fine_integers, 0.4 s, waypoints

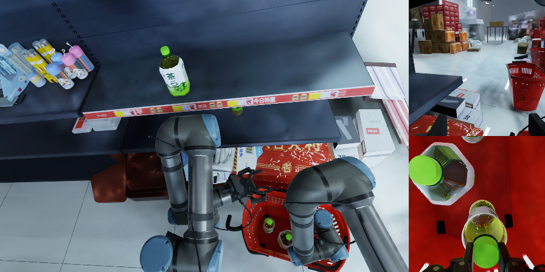R 365 -199 -682, 0 1 -100, 100 2 0, 29. L 413 51 -248, 66 -73 -14, -74 -67 0, 87. Camera 71 0 674, 42 35 -83, 38 -91 -19
36454,-19929,-68248,-22001,-22337,-72,2911,41328,5069,-24799,18665,-8309,16155,8682

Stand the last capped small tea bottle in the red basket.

36388,-20055,-68270,-22059,-22398,-15,5694,41323,5064,-24814,18669,-8308,16144,8727
